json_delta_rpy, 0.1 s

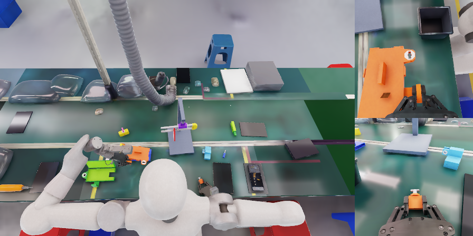R 206 -204 18, 90 35 -26, 36 -93 -1, 25. L 293 231 193, -6 -54 -84, -100 6 3, 8. Camera -97 -16 1244, 55 -3 -84, -4 -100 2

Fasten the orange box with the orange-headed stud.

{"right": {"position": {"x": 1.2, "y": 1.6, "z": 11.0}, "rotation": {"roll": 0.0, "pitch": -0.5, "yaw": 0.5}, "grip": 0.01}, "left": {"grip": 0.00}}
